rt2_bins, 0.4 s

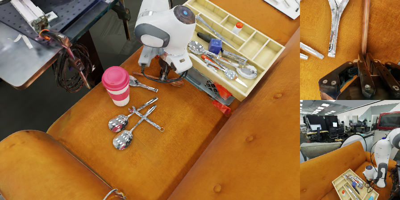R 403 101 20, -13 -4 -99, -29 96 0, 12. Camera 611 -325 730, -25 38 -89, 85 53 -1

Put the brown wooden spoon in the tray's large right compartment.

0 128 128 128 129 127 127 255
